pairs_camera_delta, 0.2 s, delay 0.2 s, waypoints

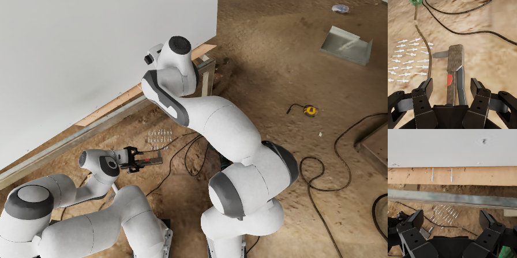R -148 -198 1007, -32 17 93, 74 -57 36, 84. L -279 165 1242, 57 13 81, 15 96 -25, 58. Camera 1205, 0 -53 -85

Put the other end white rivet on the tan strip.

R: position x=-3 y=-9 z=-4 rotation rx=+1.5 ry=-1.9 rz=+0.0 grip=+1 | L: position x=+14 y=+16 z=-27 rotation rx=-2.4 ry=-0.7 rz=+1.2 grip=+27
